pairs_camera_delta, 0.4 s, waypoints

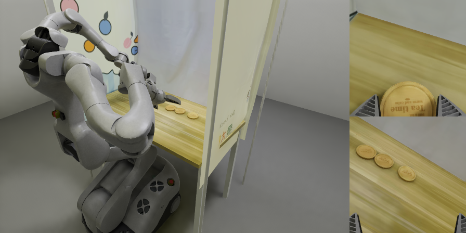R -34 -59 1126, 43 23 87, 90 -17 -40, 119. L -271 -218 1667, 17 40 90, 96 15 -25, 73. Camera 766, 1 -85 -53

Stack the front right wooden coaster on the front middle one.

L: position x=+2 y=+26 z=+16 rotation rx=-0.2 ry=+0.2 rz=+0.4 grip=-14
